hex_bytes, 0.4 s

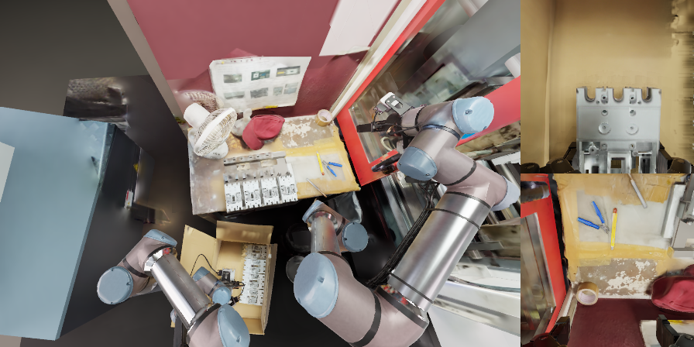R 452 559 389, -8 87 48, -98 1 -19, 88. L -88 1244 -243, 0 100 0, 100 0 -8, 75. Camera 974, 8 94 33, 100 -8 0

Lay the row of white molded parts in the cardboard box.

8008008008008008000008037FF8447FF8007E8000
